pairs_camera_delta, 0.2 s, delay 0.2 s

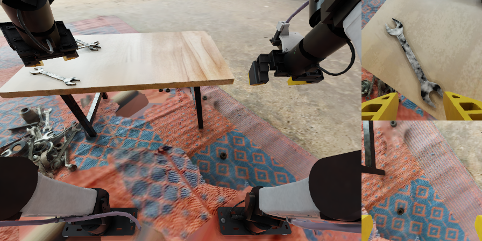R 254 -108 435, -2 24 97, 100 -1 3, 94. L -306 -149 377, -48 13 87, 77 -40 49, 42. Camera 554, 1 -66 -75

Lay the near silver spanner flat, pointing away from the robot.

L: position x=-35 y=-14 z=+21 rotation rx=+10.4 ry=-22.8 rz=-16.6
